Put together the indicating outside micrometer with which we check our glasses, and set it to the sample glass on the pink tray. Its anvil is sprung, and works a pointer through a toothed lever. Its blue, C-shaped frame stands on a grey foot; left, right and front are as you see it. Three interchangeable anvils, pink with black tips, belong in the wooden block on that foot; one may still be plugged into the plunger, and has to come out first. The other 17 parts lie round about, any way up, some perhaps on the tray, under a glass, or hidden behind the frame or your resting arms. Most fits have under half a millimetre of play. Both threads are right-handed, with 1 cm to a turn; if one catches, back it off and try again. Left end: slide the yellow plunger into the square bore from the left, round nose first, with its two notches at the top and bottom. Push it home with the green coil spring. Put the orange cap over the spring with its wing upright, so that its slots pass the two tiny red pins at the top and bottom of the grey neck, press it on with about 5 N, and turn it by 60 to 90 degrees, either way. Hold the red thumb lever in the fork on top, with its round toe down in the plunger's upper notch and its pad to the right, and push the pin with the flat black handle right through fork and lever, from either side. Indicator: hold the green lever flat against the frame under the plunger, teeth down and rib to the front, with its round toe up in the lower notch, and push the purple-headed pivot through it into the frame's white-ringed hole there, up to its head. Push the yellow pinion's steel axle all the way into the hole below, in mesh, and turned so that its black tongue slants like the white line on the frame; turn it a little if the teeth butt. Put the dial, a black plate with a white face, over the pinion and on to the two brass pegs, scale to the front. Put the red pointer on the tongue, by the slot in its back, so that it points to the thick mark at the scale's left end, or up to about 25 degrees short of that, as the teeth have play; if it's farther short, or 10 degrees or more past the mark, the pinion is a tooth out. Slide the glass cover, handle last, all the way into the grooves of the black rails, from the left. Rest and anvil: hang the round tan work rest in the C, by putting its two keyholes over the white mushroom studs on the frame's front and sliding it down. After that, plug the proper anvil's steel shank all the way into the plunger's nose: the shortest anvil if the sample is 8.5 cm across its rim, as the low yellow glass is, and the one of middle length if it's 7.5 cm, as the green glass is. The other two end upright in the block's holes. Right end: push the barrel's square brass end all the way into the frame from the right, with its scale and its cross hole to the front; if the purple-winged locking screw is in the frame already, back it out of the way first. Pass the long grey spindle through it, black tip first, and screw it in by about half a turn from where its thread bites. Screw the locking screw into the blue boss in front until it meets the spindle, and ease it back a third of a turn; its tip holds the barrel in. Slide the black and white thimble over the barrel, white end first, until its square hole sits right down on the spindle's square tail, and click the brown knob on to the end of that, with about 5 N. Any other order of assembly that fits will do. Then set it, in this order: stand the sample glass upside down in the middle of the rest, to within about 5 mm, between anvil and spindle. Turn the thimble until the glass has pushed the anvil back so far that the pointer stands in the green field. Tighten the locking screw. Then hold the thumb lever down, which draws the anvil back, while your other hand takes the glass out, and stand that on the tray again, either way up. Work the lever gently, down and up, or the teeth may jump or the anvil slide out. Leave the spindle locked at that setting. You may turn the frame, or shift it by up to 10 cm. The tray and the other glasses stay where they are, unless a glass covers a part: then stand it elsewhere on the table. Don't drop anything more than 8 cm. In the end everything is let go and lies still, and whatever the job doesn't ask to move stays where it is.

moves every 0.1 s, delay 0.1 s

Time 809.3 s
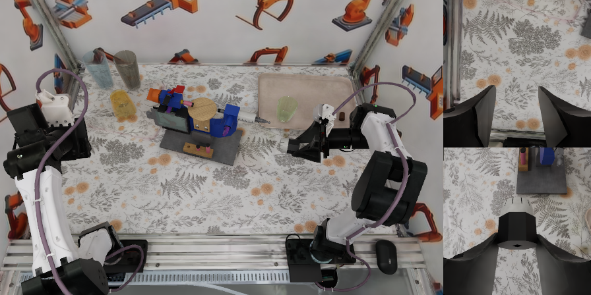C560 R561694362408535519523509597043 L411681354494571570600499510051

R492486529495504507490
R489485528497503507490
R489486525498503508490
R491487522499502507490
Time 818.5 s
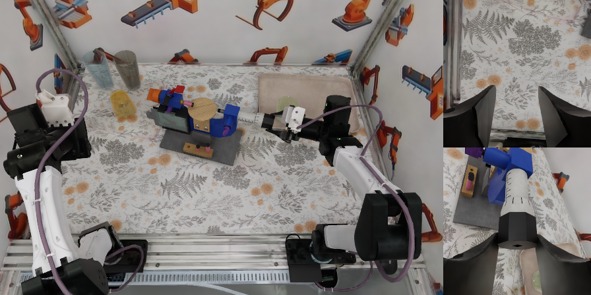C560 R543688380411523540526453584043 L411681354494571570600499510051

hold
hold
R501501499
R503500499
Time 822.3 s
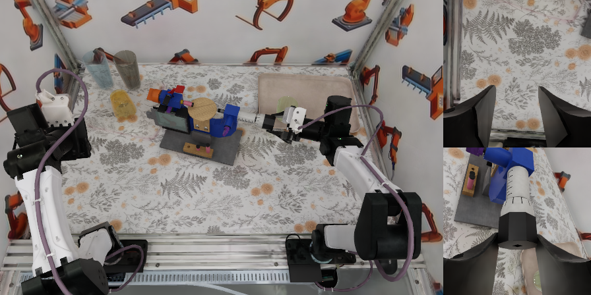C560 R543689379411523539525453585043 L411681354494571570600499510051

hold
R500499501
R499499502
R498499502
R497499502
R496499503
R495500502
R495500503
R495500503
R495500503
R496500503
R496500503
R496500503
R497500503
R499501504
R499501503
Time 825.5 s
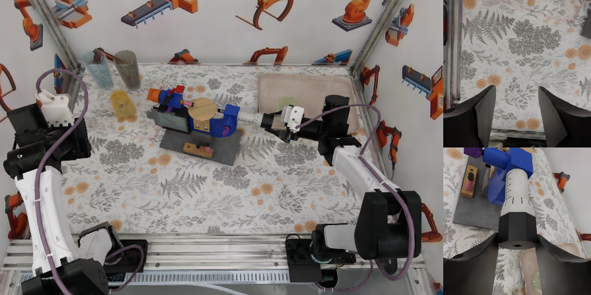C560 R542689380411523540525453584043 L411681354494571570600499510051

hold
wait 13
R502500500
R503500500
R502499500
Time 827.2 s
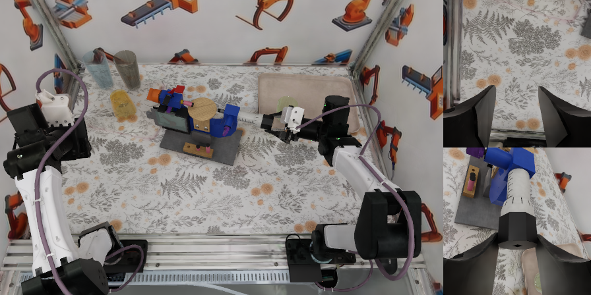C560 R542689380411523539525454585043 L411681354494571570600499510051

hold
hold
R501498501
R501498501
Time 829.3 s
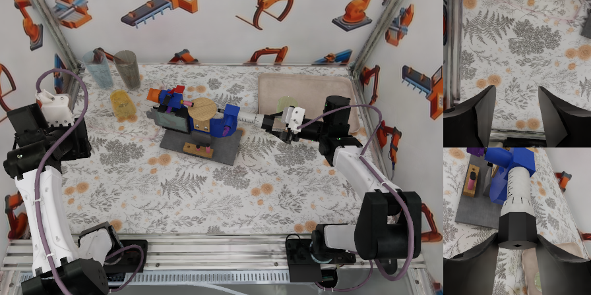C560 R543689379411524539525454585043 L411681354494571570600499510051

R495499503
R496499503
R496498503
R496498503
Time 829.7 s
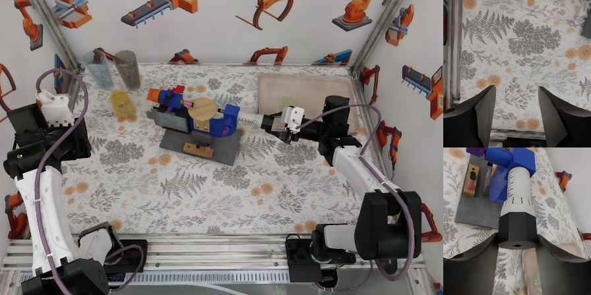C560 R542689380411524539525454585043 L411681354494571570600499510051

R497499502
R498500502
hold
R497501502
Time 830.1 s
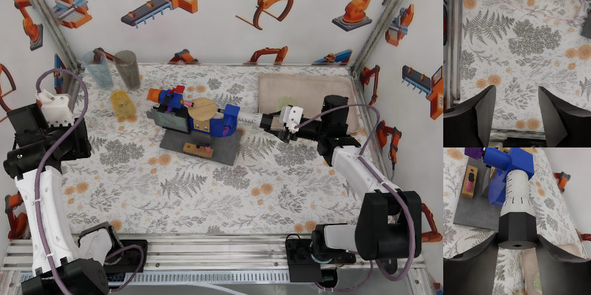C560 R542689380411524540526453585043 L411681354494571570600499510051

R494501502
R494501502
R496501502
R498501502
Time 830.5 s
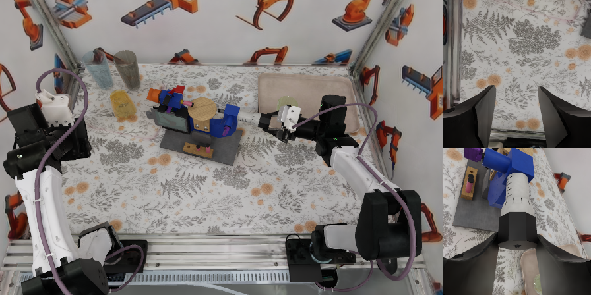C560 R540689380412524540526453584043 L411681354494571570600499510051

R499501501
hold
hold
hold
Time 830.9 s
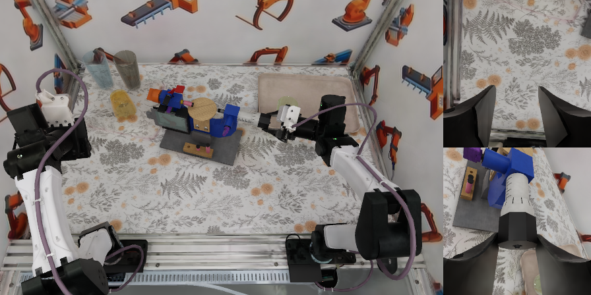C560 R540689380412524540526453584043 L411681354494571570600499510051

hold
R497501501
R495501501
R495501501
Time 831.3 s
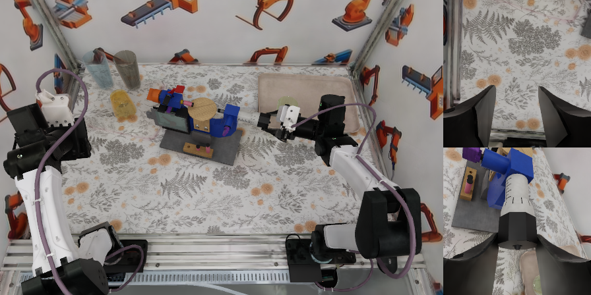C560 R539689381411523540525453584043 L411681354494571570600499510051

R498500501
hold
hold
R498500501
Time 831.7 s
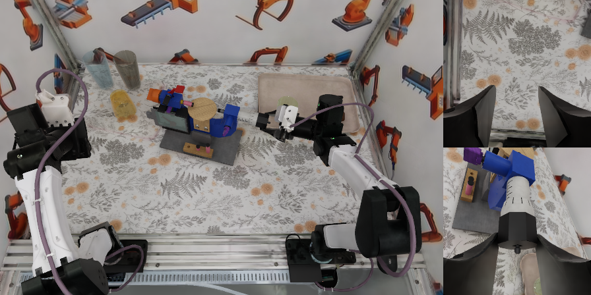C560 R539689381411523539525453585043 L411681354494571570600499510051

R496500502
R497500501
R498500501
hold
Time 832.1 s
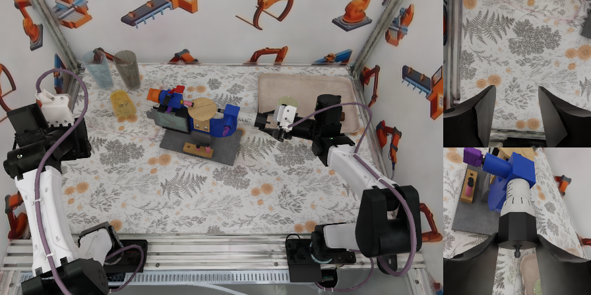C560 R538689381411523539525453584043 L411681354494571570600499510051

hold
R500500501
R500500502
R499499502
R499499502
R498499502
R498499501
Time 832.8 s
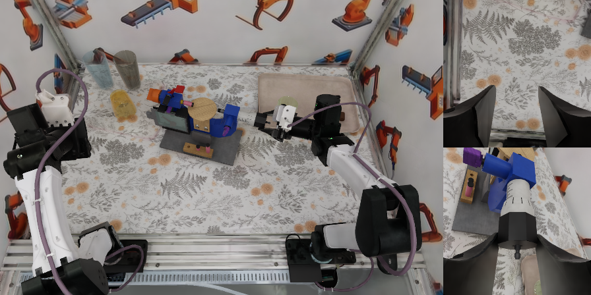C560 R537689381411523539525453585043 L411681354494571570600499510051

R498499501
hold
hold
hold
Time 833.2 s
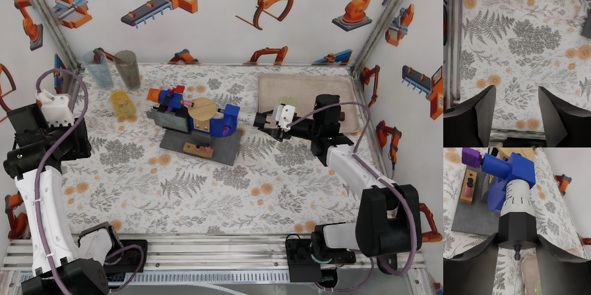C560 R537689381411524540526453585043 L411681354494571570600499510051

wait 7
R497499501
R495499501
R495499501
R496499501
R496499501
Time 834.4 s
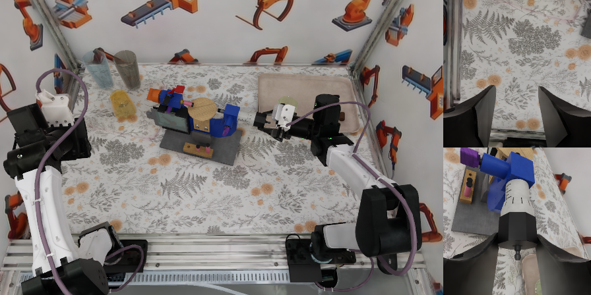C560 R537689382412524541526454585043 L411681354494571570600499510051

R496499501
R496499501
R496499501
R496499501
R496499501
R496499501
R496499501
R496499501
R496499501
R496499501
R497499500
R499499500
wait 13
R498501497493498502490
R498503494485498504490
R497503493478497506490
R497504492474497508490
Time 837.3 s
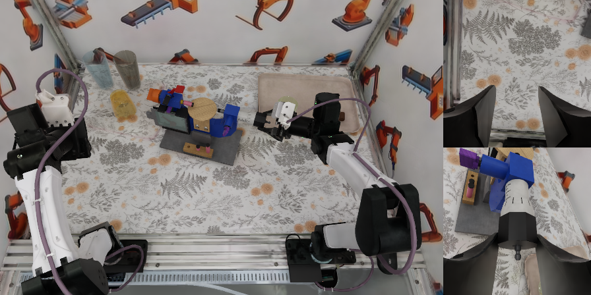C560 R537689382412525539527460587043 L411681354494571570600499510051

R497503492472497508490
R497503492472497509490
R497502492472497509490
R497502492472497509490
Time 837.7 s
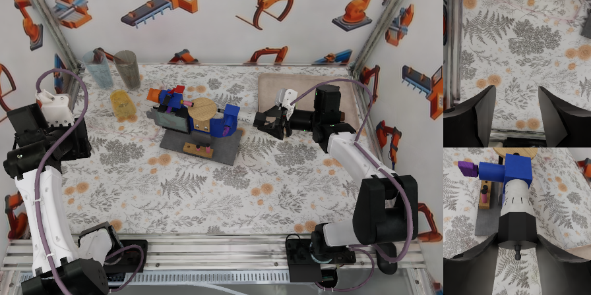C560 R537689381410528533530484594043 L411681354494571570600499510051

R497501493472497509490
R497501493472497509490
R497500493472498509490
R497500493472498509490
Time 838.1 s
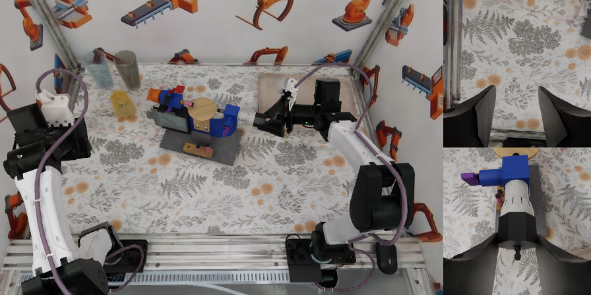C560 R537689381408529525530514594043 L411681354494571570600499510051

R497500493473498510490
R497500493472498510490
R497499494473498510490
R497498494472498510490
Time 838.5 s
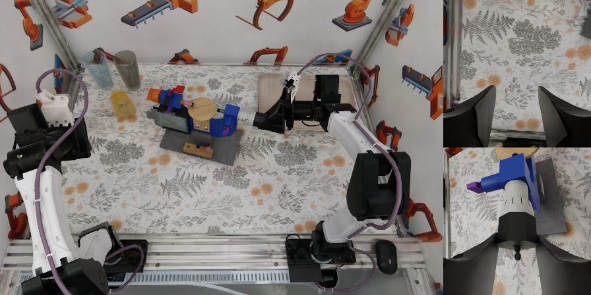C560 R537689381406528520529536589043 L411681354494571570600499510051

R498498495472498510490
R498498495473498510490
R498497496473498510490
R498497496473498510490
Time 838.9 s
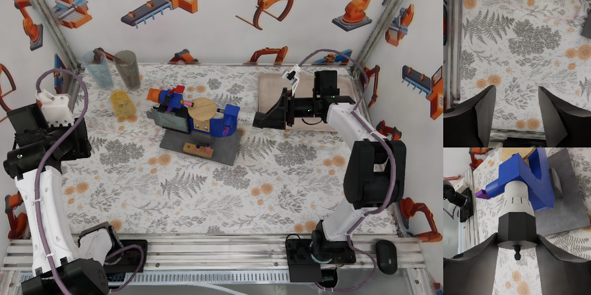C560 R537689381404524513525562574043 L411681354494571570600499510051

R498497496473498510490
R498496497474498510490
R498496497474498510490
R498496498473498510490
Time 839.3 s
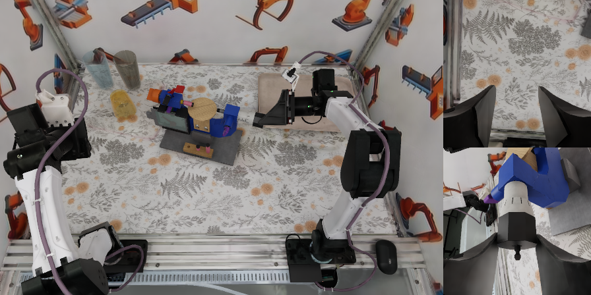C560 R536689381402520508521579558043 L411681354494571570600499510051

R498498500473499510490
R499500501473499510490
R499501501481499507490
R499500501488499505490
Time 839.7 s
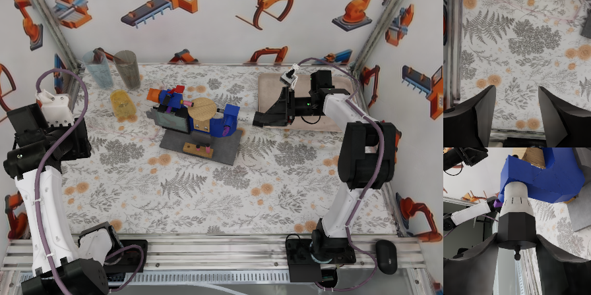C560 R536689381401514503514592536043 L411681354494571570600499510051

R499500501494500502490
R499500500497500502490
hold
hold
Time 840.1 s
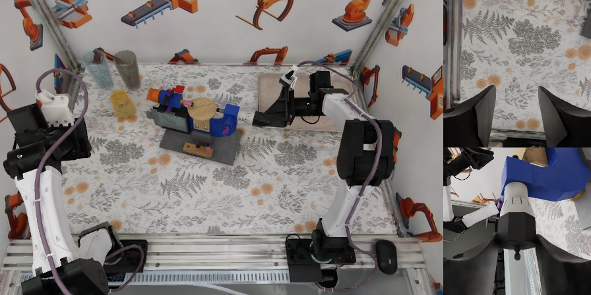C560 R536689382401512503512595529043 L411681354494571570600499510051

hold
R499501498
R499501498
R499501498
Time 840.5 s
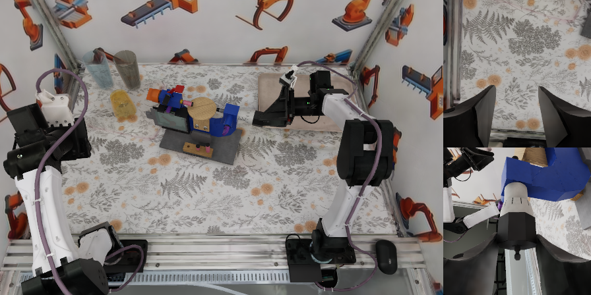C560 R536689382401512503512595528043 L411681354494571570600499510051

R499501497
R499501497
R500501497
R499501497
R500501498500499501490
R500502499499500500490
R500501499499500500517
R500500499500500500517
R500500499500500500516
